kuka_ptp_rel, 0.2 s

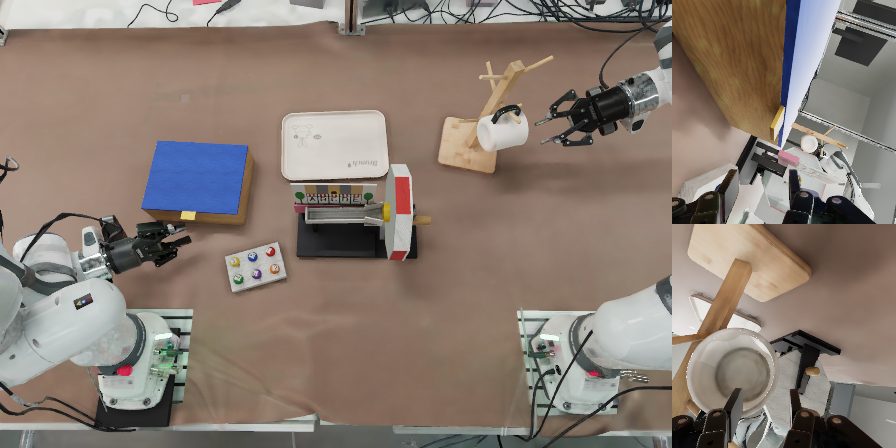R joints -3 25 -18 -115 56 85 10, 485 -465 190, -20 89 -41, -88 -35 -32, 40. L joints 31 18 8 -169 -80 100 76, 255 420 99, 43 -88 -19, 42 0 91, 42. Camera -43 27 1046, 32 1 -95, 0 -100 -1

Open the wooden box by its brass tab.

R: PTP_REL {A1 -0.36, A2 0.83, A3 -0.01, A4 -0.26, A5 0.81, A6 -0.10, A7 -0.05}
R: GRIP(39.8)
L: PTP_REL {A1 0.36, A2 1.52, A3 0.28, A4 0.47, A5 0.00, A6 0.00, A7 2.30}
L: GRIP(42.5)
